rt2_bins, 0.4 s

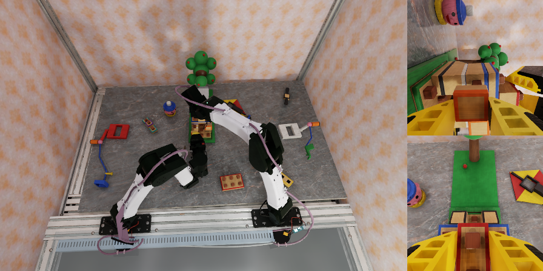R 452 -19 153, 66 -2 -75, -4 -100 -1, 31. L 357 14 79, 99 11 0, 0 -3 100, 31. Camera -175 4 956, 52 -3 -85, -5 -100 0

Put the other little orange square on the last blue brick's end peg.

0 128 128 128 128 128 128 255 128 128 128 128 128 128 255
